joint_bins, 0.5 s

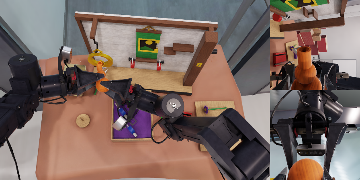R joints 36 124 56 89 -35 -79, 368 79 240, 29 92 27, -8 -26 96, 42. L joints -7 96 59 7 65 -52, 384 95 248, 23 -94 -24, -9 -26 96, 41. Camera 126 -3 813, 37 0 -93, -3 -100 -1

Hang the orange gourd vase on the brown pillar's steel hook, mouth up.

128 128 128 128 128 128 0 126 131 130 129 128 126 0
